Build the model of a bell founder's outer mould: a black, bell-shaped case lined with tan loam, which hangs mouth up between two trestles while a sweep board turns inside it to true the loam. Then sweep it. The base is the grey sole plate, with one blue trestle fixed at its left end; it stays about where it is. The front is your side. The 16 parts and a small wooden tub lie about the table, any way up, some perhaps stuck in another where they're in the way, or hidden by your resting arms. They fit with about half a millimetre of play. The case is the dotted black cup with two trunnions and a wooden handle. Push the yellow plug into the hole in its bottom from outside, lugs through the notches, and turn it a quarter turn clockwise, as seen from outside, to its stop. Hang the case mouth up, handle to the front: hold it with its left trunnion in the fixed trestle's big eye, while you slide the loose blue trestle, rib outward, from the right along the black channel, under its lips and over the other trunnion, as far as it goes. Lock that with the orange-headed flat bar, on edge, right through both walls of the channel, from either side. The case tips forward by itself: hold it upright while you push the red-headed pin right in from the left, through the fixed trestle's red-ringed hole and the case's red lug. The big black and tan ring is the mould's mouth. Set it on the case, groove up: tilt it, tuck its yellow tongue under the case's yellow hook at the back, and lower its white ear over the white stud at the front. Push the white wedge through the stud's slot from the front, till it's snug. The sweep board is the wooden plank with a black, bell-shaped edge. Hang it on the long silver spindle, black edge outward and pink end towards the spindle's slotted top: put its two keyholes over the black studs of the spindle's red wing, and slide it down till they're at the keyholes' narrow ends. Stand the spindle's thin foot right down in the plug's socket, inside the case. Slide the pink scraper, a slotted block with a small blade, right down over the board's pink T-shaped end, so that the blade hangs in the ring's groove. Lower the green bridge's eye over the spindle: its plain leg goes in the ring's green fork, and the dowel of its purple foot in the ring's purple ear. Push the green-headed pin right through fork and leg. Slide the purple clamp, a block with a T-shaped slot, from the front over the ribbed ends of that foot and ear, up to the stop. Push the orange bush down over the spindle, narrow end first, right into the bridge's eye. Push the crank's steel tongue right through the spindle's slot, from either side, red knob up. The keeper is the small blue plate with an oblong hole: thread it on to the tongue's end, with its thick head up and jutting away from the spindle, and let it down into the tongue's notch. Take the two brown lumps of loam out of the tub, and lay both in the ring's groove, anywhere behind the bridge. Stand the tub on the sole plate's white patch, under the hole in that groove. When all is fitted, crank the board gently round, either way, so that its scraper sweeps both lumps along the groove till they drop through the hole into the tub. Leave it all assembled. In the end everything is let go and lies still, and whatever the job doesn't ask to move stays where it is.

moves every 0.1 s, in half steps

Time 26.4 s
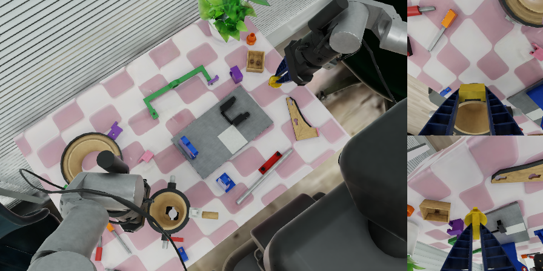C576 R547761358459591493519501402011e636685335 L460754264513599493507506600038e451636227

R470394470498480550490 L549420469482470457490
R470392468498478552490 L550420486481468456490
R470390468498478552490 L556426516479470454490
R469390469497480551490 L559430540479470454490
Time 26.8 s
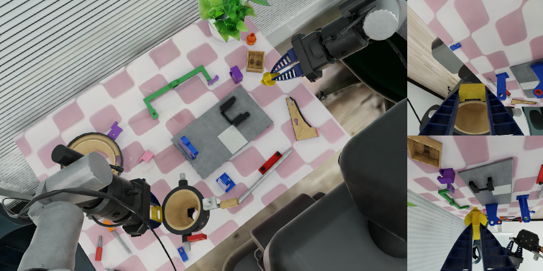C576 R540737351430569481534510407011e646683329 L473737263548587485489522597038e451636224

R467390468497480554490 L561432555481470456490
R467390465497478554490 L561434555479470454490
R466392466496478553490 L562434556479470454490
R464390468496478553490 L561434555479470454490
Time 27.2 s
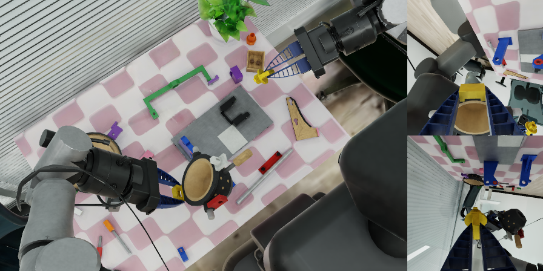C576 R533714342414537466544523413011e644691324 L486722274577563488480542588038e451642233

R463388466496478553490 L562432554479470454490
R462388468497478554490 L562432554478470453490
R459416471498482541490 L562432554478470453490
R458444472497486530490 L562432554479472454490e493556483
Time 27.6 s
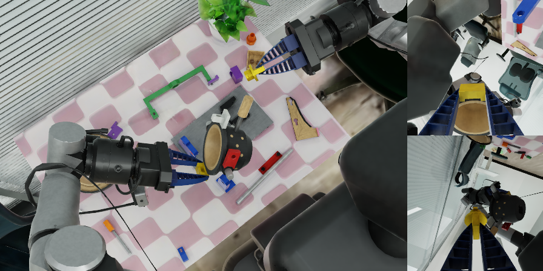C576 R525695336412508453546537419011e634698324 L500708285595533499479563574038e451650235

R466474478498492514490 L562432554479472454490e490576461
R472496486 L561430555482470451490
R484502494 L537458558480468450490
R494498495 L514486559480468450490
